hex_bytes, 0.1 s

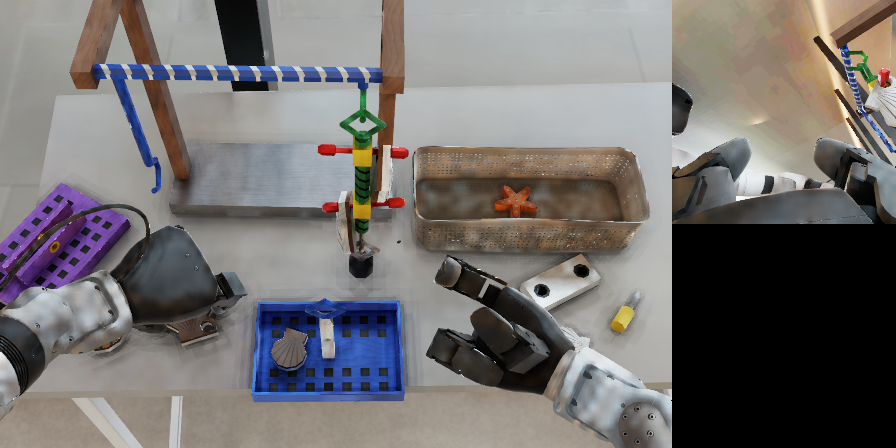R 88 539 287, -56 -83 0, -43 29 86, 46, tips -23 71 126, -21 125 117, -53 60 57. L -169 691 350, -8 97 25, 94 0 33, 47, tips 4 54 129, 5 110 133, 42 40 58. Camera 702, -2 83 55, 100 2 0

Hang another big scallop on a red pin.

7D18257FB77079C76E3097F27C18037F083880480080080080D7FB77D7FD7ED800FFF800800800800800800800800800
